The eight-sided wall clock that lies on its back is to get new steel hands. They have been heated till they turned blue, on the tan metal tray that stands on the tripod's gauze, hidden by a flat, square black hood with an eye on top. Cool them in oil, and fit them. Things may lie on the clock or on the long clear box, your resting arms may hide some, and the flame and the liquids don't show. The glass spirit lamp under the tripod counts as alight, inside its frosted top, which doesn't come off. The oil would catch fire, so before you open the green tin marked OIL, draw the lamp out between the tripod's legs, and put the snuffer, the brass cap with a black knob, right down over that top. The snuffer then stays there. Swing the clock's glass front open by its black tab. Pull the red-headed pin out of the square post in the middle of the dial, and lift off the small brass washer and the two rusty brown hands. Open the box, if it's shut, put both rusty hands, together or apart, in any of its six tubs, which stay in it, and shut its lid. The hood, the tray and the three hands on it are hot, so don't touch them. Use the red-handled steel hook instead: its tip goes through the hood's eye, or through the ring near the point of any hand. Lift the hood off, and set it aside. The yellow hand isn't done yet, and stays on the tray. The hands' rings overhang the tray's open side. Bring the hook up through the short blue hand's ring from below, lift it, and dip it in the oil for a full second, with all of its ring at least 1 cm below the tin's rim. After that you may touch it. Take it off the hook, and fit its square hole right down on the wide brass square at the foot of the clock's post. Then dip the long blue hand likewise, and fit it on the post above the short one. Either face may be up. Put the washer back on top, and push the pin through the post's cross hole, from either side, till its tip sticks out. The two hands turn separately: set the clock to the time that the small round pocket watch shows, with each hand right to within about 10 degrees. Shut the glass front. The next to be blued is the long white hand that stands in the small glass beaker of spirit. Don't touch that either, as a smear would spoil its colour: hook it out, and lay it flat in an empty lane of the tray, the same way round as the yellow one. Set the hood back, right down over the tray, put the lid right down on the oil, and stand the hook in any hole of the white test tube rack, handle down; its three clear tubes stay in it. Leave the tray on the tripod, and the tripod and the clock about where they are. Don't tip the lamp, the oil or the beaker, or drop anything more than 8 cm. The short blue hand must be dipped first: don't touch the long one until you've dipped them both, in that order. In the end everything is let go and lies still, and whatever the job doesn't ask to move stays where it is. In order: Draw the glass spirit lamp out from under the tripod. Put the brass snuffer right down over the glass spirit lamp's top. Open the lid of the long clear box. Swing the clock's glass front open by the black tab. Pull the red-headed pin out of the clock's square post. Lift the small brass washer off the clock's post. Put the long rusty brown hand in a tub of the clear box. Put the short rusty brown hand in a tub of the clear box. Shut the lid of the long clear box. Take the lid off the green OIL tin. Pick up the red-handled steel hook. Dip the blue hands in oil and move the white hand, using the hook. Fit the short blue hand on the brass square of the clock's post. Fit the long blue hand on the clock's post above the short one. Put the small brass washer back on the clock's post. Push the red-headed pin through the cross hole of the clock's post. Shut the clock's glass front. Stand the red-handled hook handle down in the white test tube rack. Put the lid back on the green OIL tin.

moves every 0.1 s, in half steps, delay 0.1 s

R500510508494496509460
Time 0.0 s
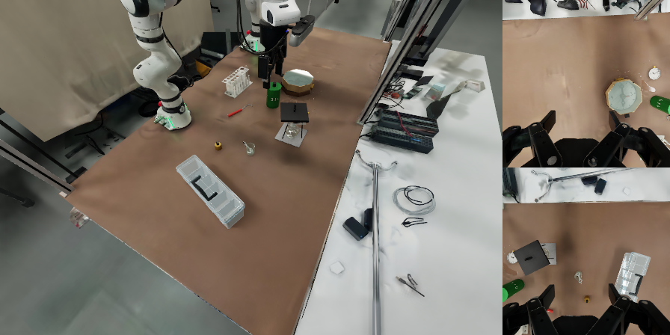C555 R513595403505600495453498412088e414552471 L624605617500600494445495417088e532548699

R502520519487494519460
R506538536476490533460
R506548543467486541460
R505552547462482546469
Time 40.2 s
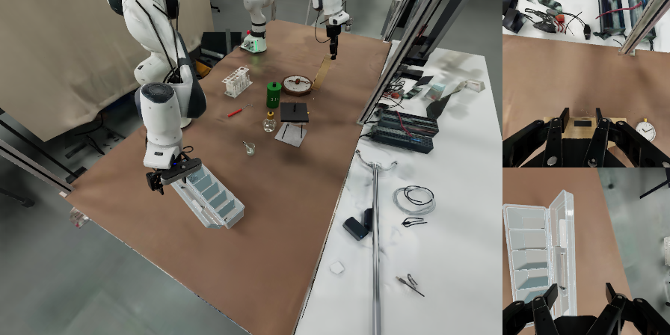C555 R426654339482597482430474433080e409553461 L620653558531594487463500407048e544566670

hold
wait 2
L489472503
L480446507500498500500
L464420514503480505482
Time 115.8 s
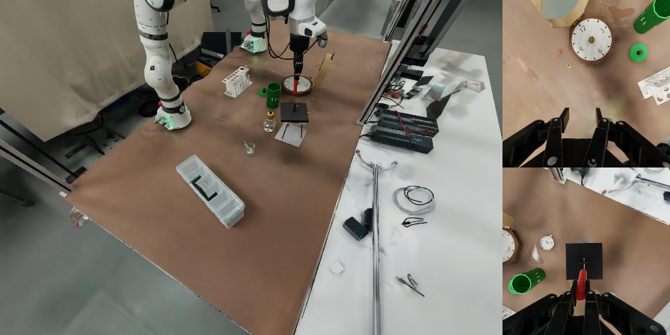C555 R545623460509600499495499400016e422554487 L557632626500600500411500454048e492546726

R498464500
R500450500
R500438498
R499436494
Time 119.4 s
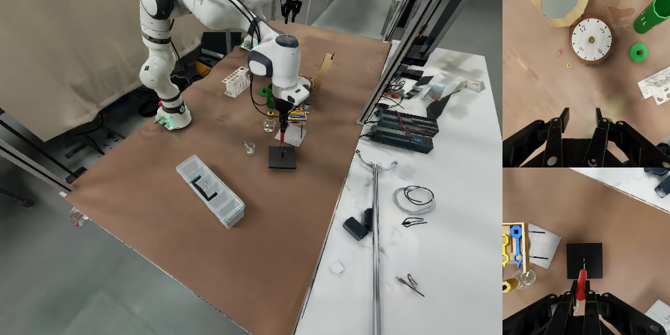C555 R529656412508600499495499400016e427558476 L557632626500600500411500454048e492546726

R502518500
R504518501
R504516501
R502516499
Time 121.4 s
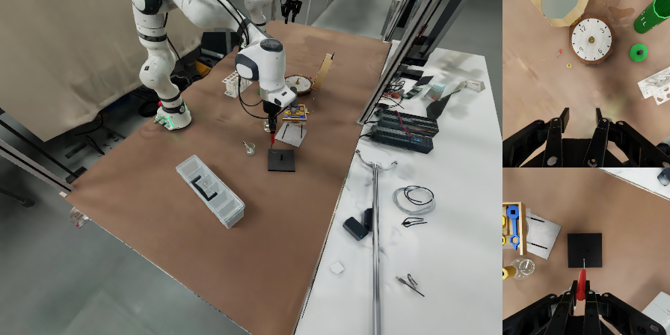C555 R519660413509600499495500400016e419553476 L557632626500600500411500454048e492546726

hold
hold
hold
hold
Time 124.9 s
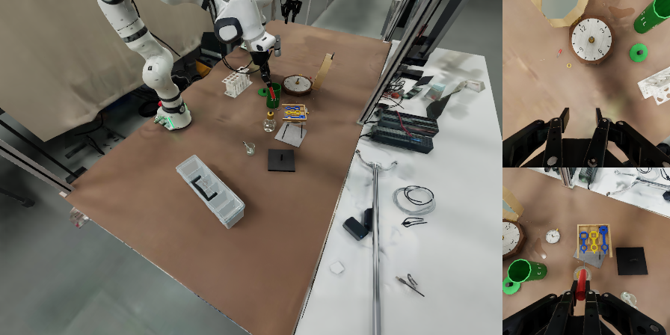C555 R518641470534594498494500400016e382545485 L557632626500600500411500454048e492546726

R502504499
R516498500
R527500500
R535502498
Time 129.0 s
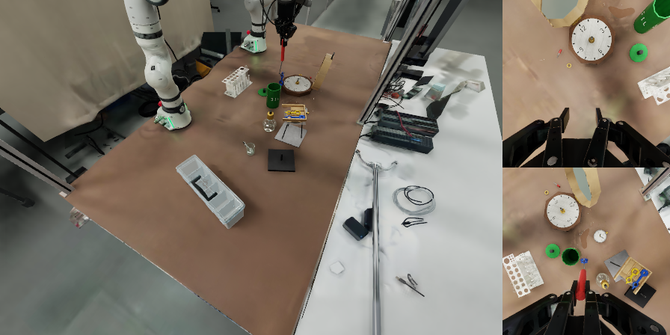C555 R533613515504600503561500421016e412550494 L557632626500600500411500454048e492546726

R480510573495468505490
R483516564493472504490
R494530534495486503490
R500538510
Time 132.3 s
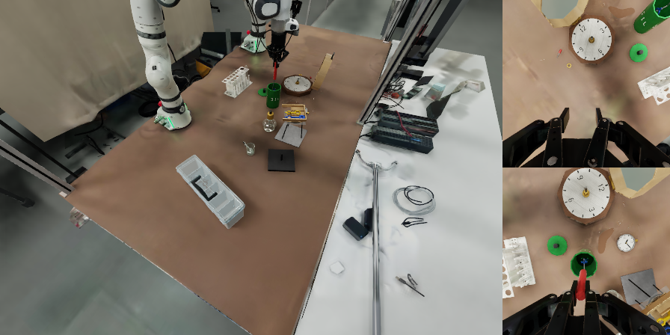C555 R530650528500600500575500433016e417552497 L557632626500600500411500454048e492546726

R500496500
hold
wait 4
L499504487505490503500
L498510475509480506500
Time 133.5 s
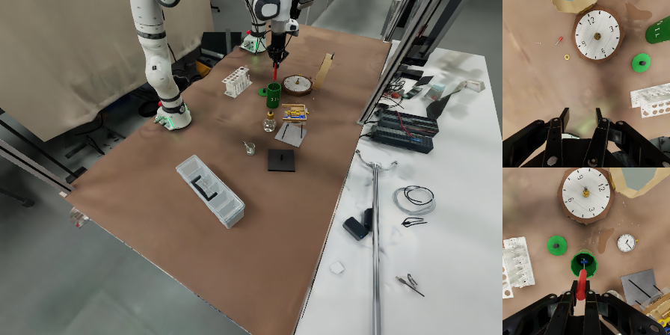C555 R530650528500600500575500433016e417552497 L555637614485598512432499427048e508545709

R500474500 L495524427519446525500
R500448500 L493524426516446527500
R498424500 L493524426514446528500
R498424500 L496524425509446529500
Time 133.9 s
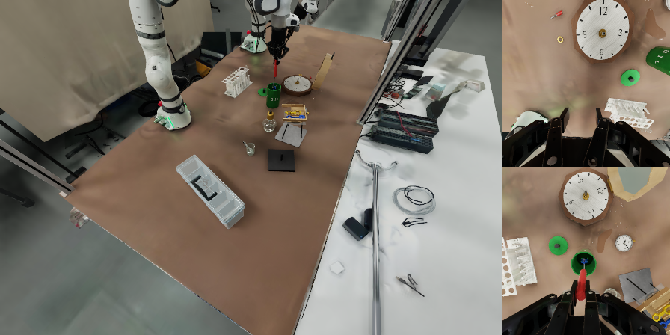C555 R529640528500600500575500433016e416551497 L554644598461591513468499405048e527549693

R502428500 L494522424505446530500
R502426500 L494522424503446530500
R501424502 L494526424501446529500
R501424502 L494528424497446530500
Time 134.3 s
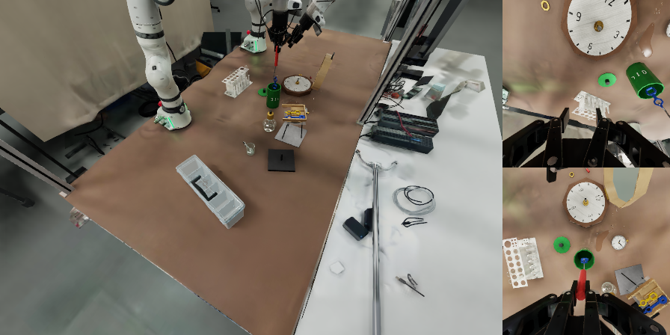C555 R530624528500600500575500433016e415551497 L553649582440579495509500400048e538555685

R513444515 L494528424493446529500
R523460524 L493528426491446529500
R531476534 L493528426488446526500
R531476532 L494528424484446525500
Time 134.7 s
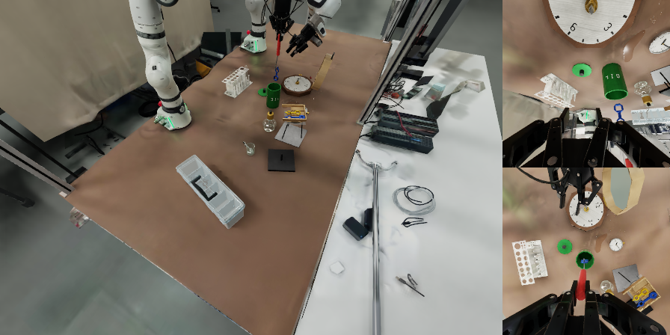C555 R533615532500600500575500433016e418553498 L552655566432564463548500412048e543558683

R529472534 L493524437485452521500
R531474534 L495520445486460517500
R529476532 L499512463489472510500
R528478527 L498510473492480506500
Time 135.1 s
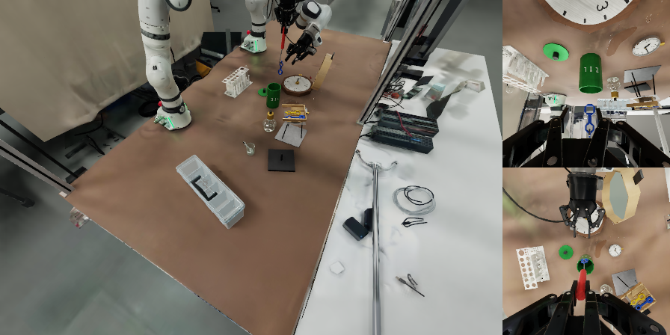C555 R539609539500600500575500433016e426557501 L551659554440550438572500431048e543559682

R515486516 L498504489495492503500
R504496507
R500502500
hold
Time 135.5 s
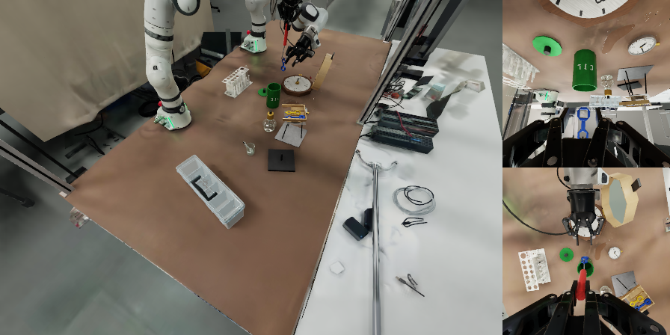C555 R541608540500600500575500433016e430560503 L551660553442548435575500433048e544559681

hold
hold
hold
hold
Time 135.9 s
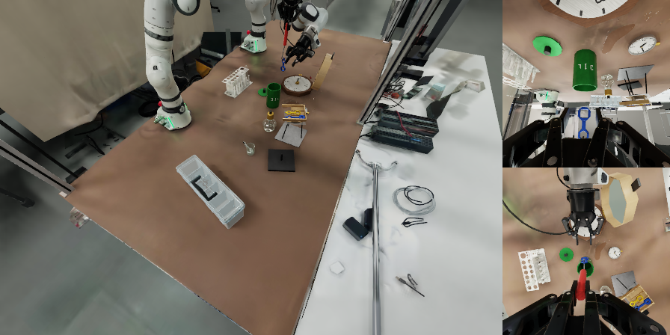C555 R541608540500600500575500433016e430560503 L551660553441548435574500433048e544559681

hold
hold
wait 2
L487502485500500502500
L474504471497498505500
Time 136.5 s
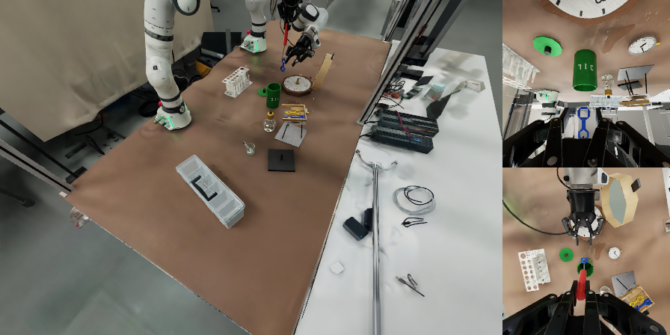C555 R541608541500600500575500433016e430560503 L551659552441548435574500433048e544560681

L465506457497498505500
L465508457
L474500463
L480500471
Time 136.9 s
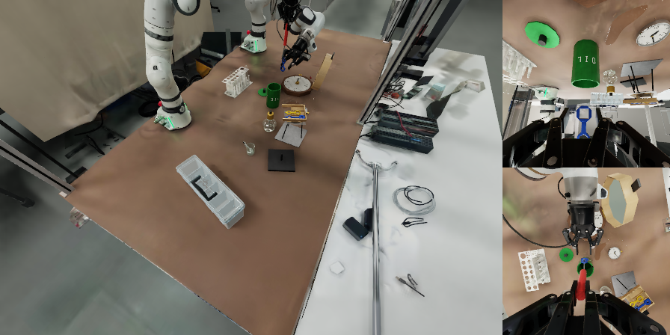C555 R541608541500600500575500433016e430560503 L543660544440546434574501433048e544562677

L488502481
L489504485
L494502490
L499502496
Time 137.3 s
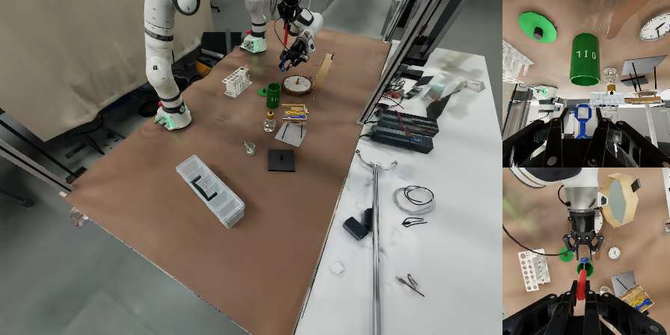C555 R541608541500600500575500433016e430560503 L541660542440546434574501433048e544562676

L503502497
hold
L500502498500500500460
L500502498500500500460
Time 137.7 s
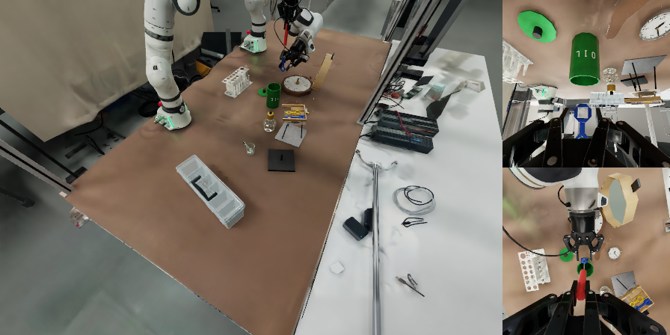C555 R541608541500600500575500433016e430560503 L541660541440546434574501433046e544563676

L500502498500500500460
L500502498500500500465
L500502498500500500470
L500502500500500500471
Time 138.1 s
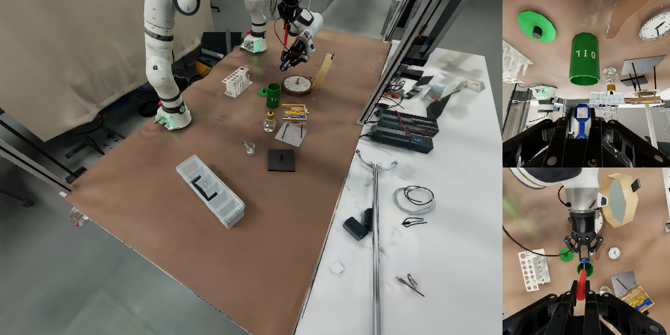C555 R541608540500600500575500433016e430560503 L541660541440546434574501433030e544562676

L500502500500500500471
hold
L500494500
L501484502
L506480508
L509482514
L512490519
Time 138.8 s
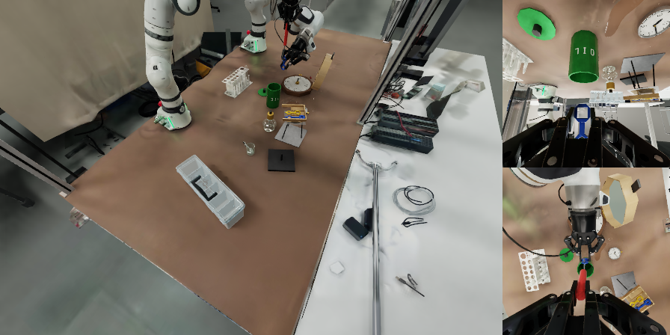C555 R541607541500600500575500433016e430560503 L542657542440546434574501433030e543561677

L512488517
L519490525
L523494532
L528502538496504491490
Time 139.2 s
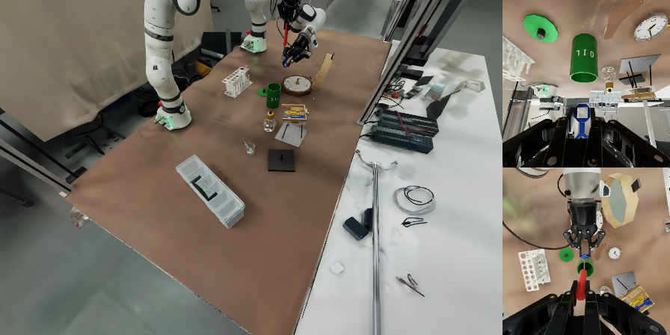C555 R541608541500600500575500433016e430560503 L546656546440546434575501433030e543560679

L530506538492510484490
L524512530485518470490
L521518526479526458490
L518524521479528452490
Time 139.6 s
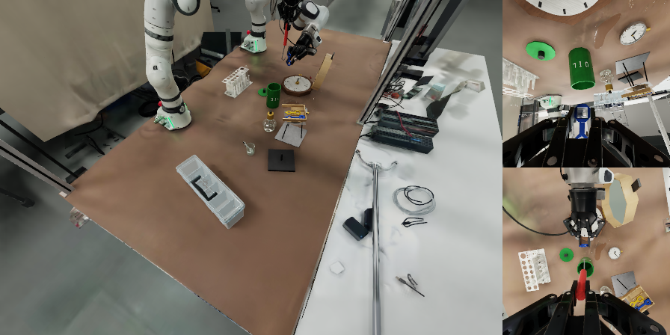C555 R541608541500600500575500433016e430560503 L552658553442551436562477425030e543558682

L517526523479530450490
L517524523479532450490
L519524523479534452490
L520524521481536452490
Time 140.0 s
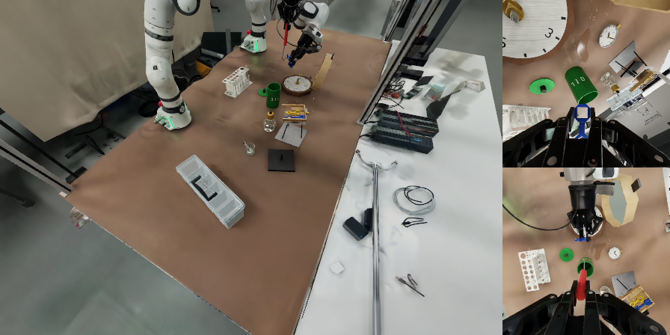C555 R541608541500600500575500433016e430560503 L556663557448562441528446420030e542557683

L519524523481536452490
L520522521480538454490
L517522523482540455490
L520524521482540455490
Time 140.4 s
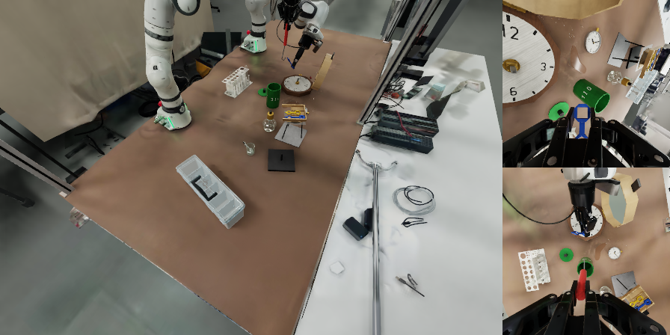C555 R541608541500600500575500433016e430560503 L561669561455570445483433428030e541557683

L520524521482540456490
L517524523484542457490
L519522523486542457490
L522520522486544457490
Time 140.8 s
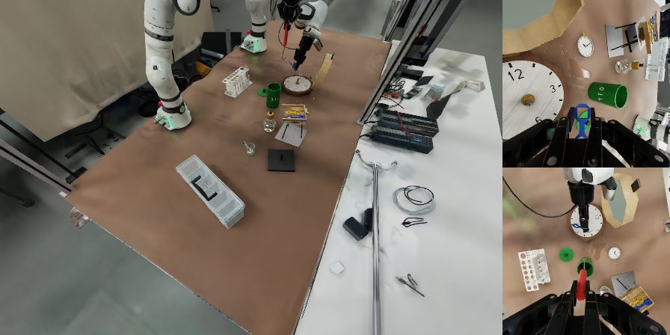C555 R541608541500600500575500433016e430560503 L565674565462577449441438449030e541557683

L519522523485544459490
L520524521485544459490
L520524521485546459490
L518524521487546460490
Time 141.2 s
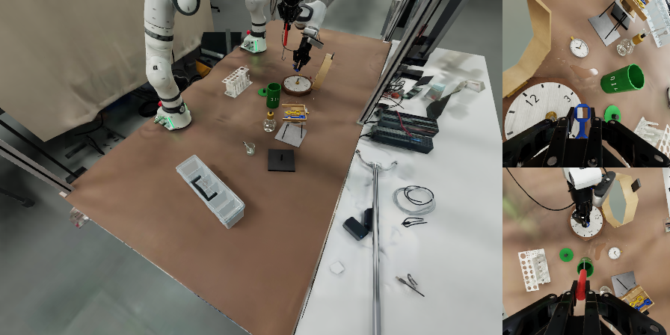C555 R541608541500600500575500433016e430560503 L569679569470583452411457482030e541557684

L520522521489548460490
L520522519489548460490
L520522519489546462490
L516526518491540469490
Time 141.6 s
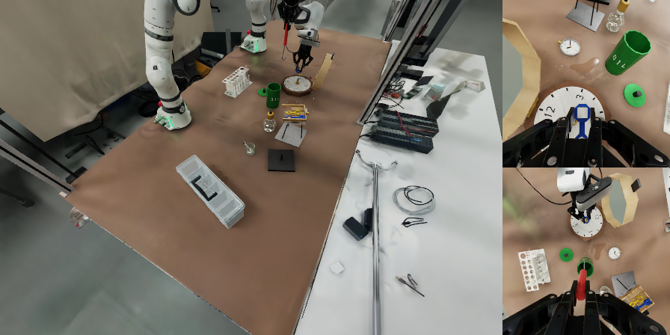C555 R541608541500600500575500433016e430560503 L573683573478586455403486520030e542557684

L513530515492536473490
L508536508496522483490
L505544505498508491490
L501528502
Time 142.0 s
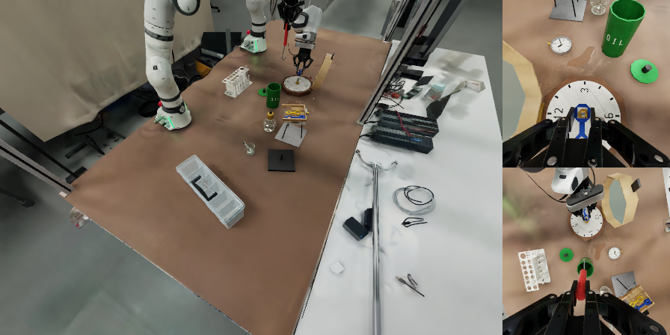C555 R541608541500600500575500433016e430560503 L575691575481588456407499537030e545559683

L502508499
L500492498
L498496501
hold
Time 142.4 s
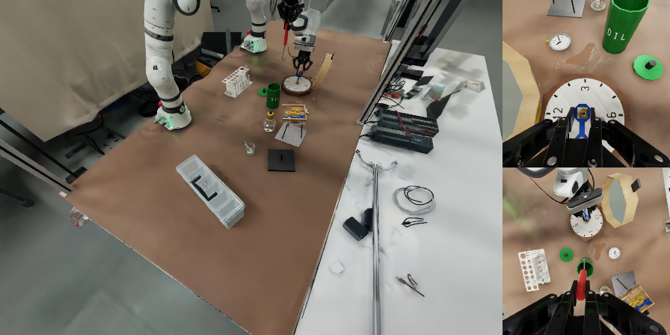C555 R541608541500600500575500433016e430560503 L576692575482588455407500537030e546560682

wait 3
L500506502503500497490
L501514502507502496490
L502524500507500496490
L502530499
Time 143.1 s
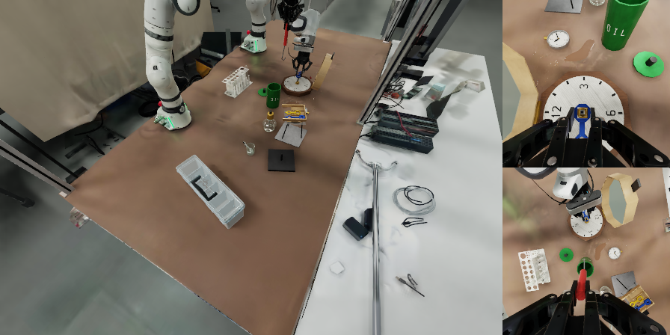C555 R541608541500600500575500433016e430560503 L575694576483589458407500538030e546561681

L502532499
L502530499
L503514495
L503504495
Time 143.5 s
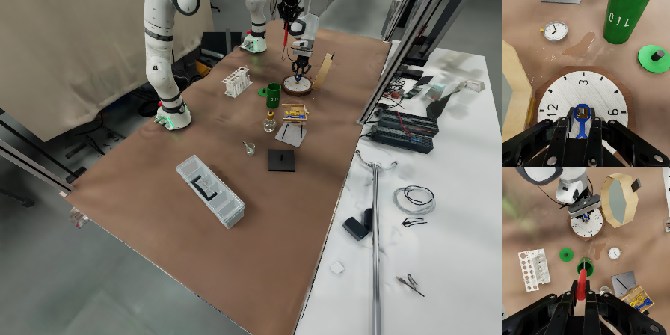C555 R541608541500600500575500433016e430560503 L575699576484590459407500537030e548563679

L501498496
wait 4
L500502500
L500506500502502500490
L500506500
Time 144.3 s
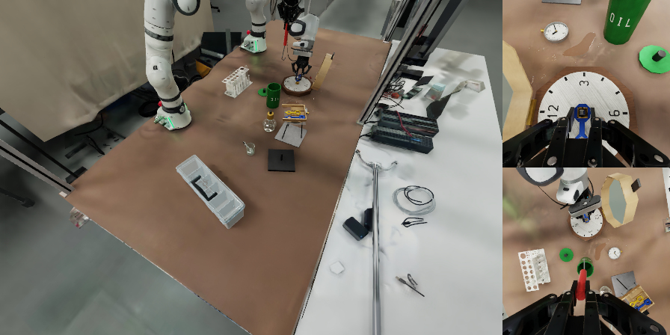C555 R541608541500600500575500433016e430560503 L575699576483590459407500538030e549563679

L502504499
L503506497
L500510498
L500514498
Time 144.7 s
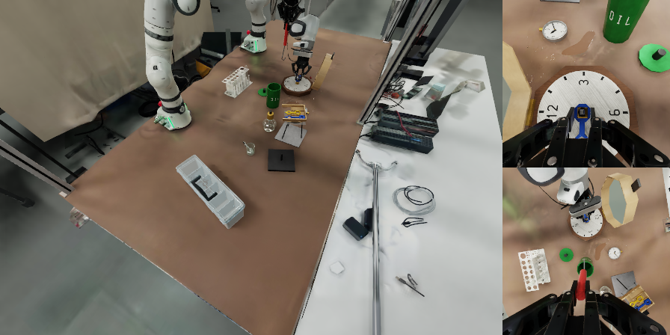C555 R541608541500600500575500433016e430560503 L575700576483590459408500538030e549564678

L500514498
L502514500
L502514499
L502508499
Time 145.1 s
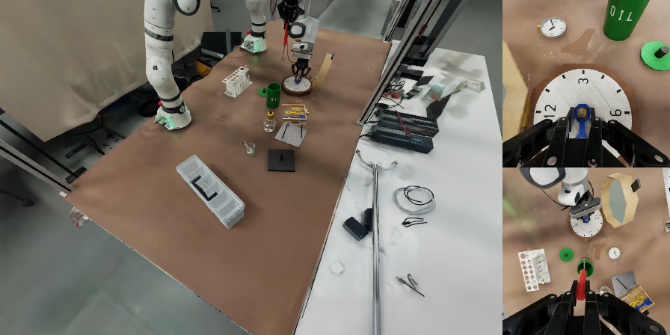C555 R541608541500600500575500433016e430560503 L575703576483590459407500538030e550565677

L502504500
hold
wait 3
L500500500498508500490
L500500500498518500490
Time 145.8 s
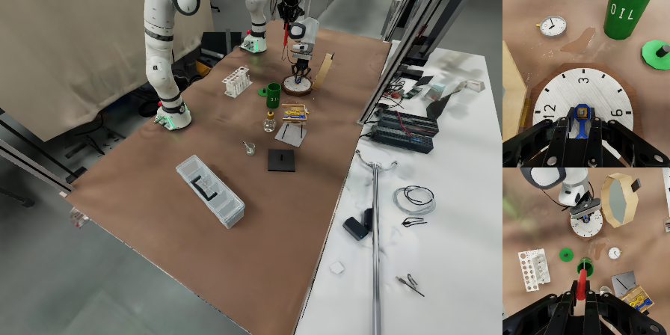C555 R541608541500600500575500433016e430560503 L575703575483590459408501540030e551566677

L500500500500522502490
L500502500501522502490
L500502500501522502490
L500502500500522500490
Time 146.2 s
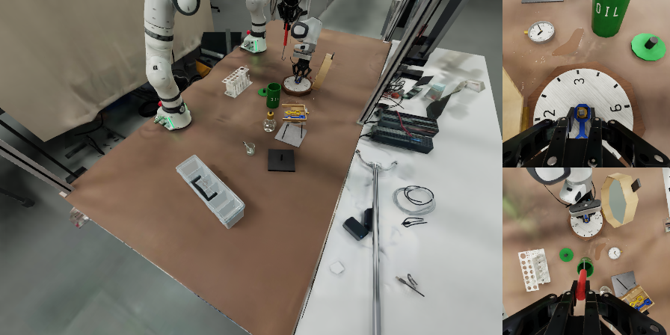C555 R541608541500600500575500433016e430560503 L575703575476590463416500555030e553567678

L500502500500522502490
L500502500500522500490
L500502500501522502490
L500502500501522502490
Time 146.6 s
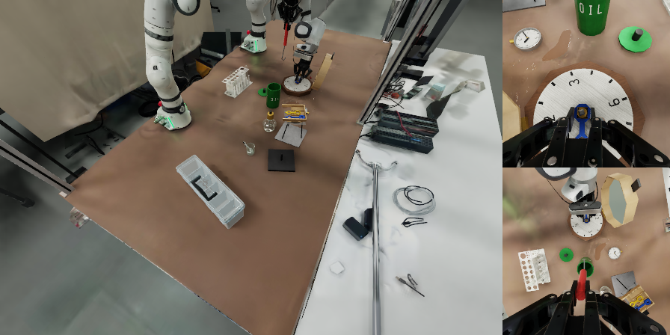C555 R541608541500600500575500433016e430560503 L575703575470590467426501568030e555568678

L500502500501522502490
L500502500500520500490
L500502500500518500490
L500502500500518500490
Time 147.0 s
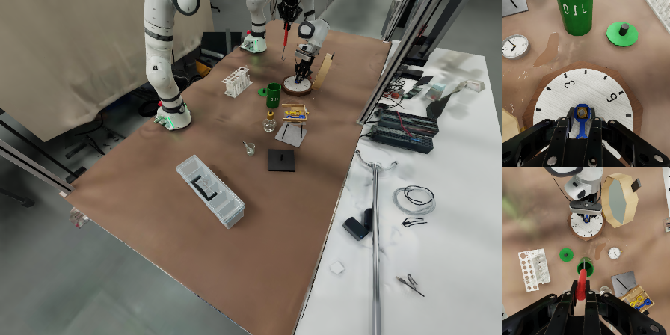C555 R541608541500600500575500433016e430560503 L575703575466589472437501578030e557570677

L500502500501518502490
L500502500502516500490
L500502500500510500490
hold
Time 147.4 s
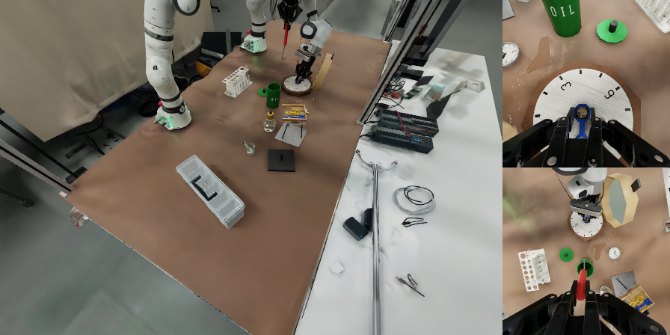C555 R541608541500600500575500433016e430560503 L575703575463590476446500584030e558572677

L500504500
L500504500
L500504500
hold
L500502500500498500515
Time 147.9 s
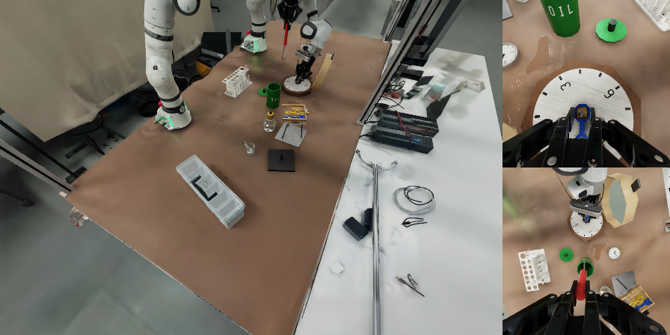C555 R541608541500600500575500433016e430560503 L575703575463590476446500584030e558572677

L500502500500498500515
L500502500500500500515
L500500500500500500508
hold
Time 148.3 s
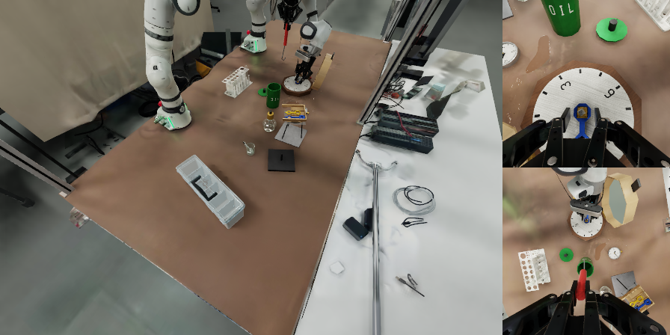C555 R541608541500600500575500433016e429559502 L576704575463590475446500584045e558572677

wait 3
R492504473502506499490 L498482500
R484510447505514495490 L498464500
R472518411508524492490 L500444502
R465524399509530490490 L499438504
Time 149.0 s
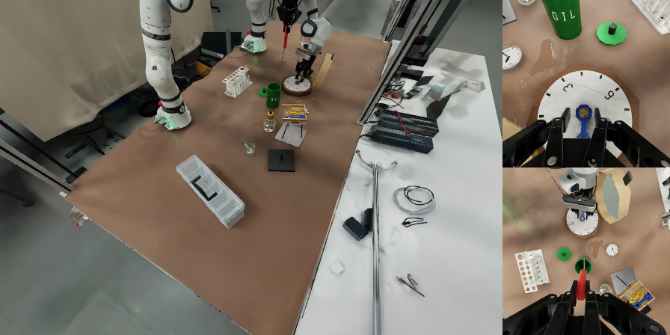C555 R538609530503600502567500426016e422555498 L576697575463590475446501584044e557569678

R464528395509532490490 L497452503
R465526397509530490490 L497466503
R467524397507530489490 L497486503
R468524395507530487490 L499496504
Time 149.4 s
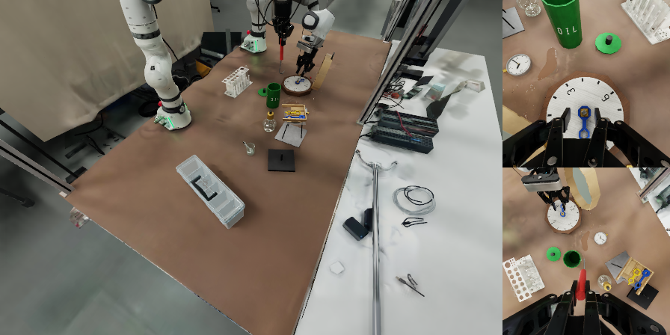C555 R531614507511599506548499412016e404547491 L576690575463590475446501584044e554566681

R468526395507530487490
R468526395507530487490
R470524396505530489490
R470522396503532488490
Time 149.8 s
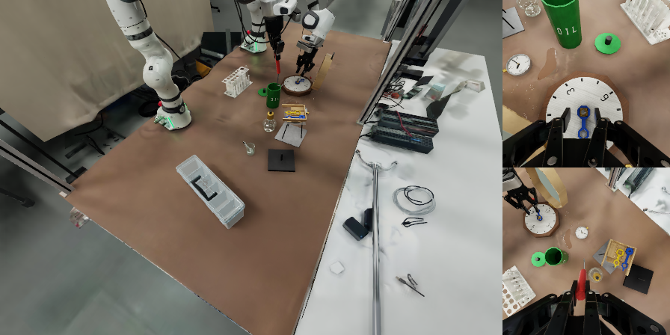C555 R524619484522597506526500403016e390545487 L576690575463590475446500584044e554565681

R468522394501532488490
R468522394501530486490
R471526398501528488490
R474530403501528488490
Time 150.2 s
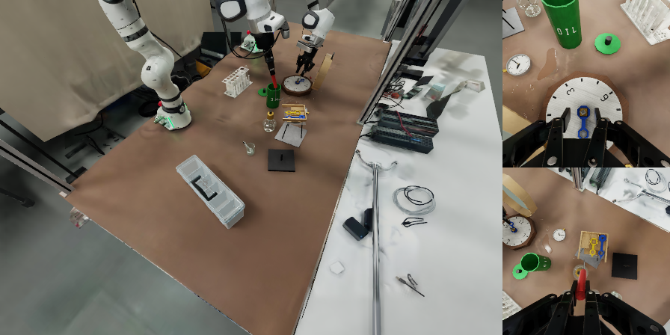C555 R518624461531595501503500400016e382545485 L576690576463589475446500584044e554565681

R487538441499516494490
R497544477499506496490
R506526499
R505508497
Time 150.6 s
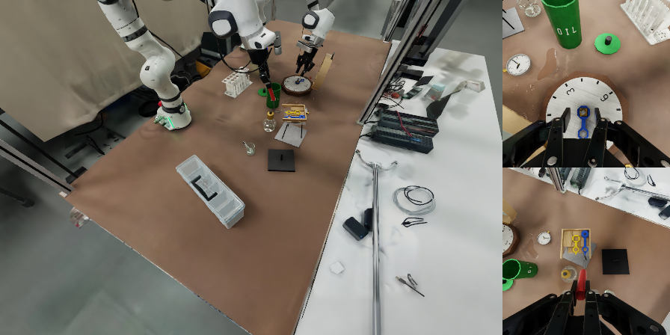C555 R516631453534594498495499400016e380545485 L576690576463589475446500584044e554565681

R500494498
R499496498
hold
hold
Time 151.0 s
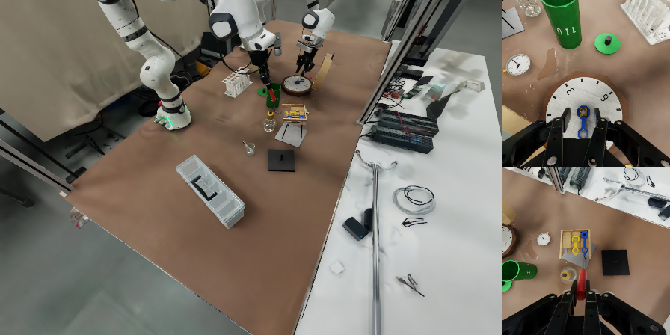C555 R516631453535594498495500400016e381545485 L576690576463589475446500584044e554565681

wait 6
R506518501
R510534500
R511544498
R506538499
